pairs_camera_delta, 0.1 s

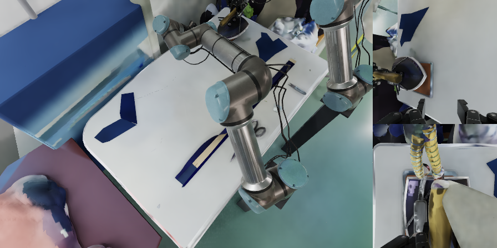R 284 -657 1359, 5 43 90, 74 60 -32, 35. L 43 -455 1214, 49 -14 86, -47 79 39, 51. Camera 1107, -4 -43 -90

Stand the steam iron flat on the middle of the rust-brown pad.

R: position x=-12 y=-2 z=+33 rotation rx=-0.1 ry=+0.0 rz=-0.1 grip=-35 | L: position x=+0 y=+0 z=+0 rotation rx=-0.1 ry=+0.0 rz=+0.0 grip=+1
